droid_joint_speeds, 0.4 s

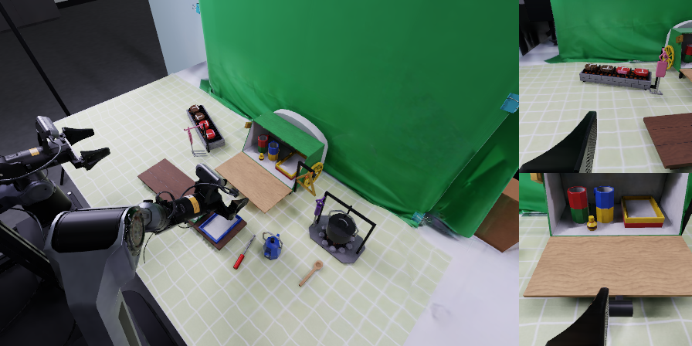R joints 53 114 -51 69 -50 -32, 389 -55 89, 91 1 -41, 1 -100 0, 84. L joints 4 0 2 -12 15 15, 181 297 168, 98 1 -19, 1 -100 -3, 100. Camera 125 -444 698, 45 48 -75, 74 -68 0

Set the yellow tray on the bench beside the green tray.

[-0.32, 0.13, -0.24, -0.22, 0.18, -0.03, 0.15, 0.00, 0.00, 0.00, 0.00, 0.00, 0.00, 0.00]
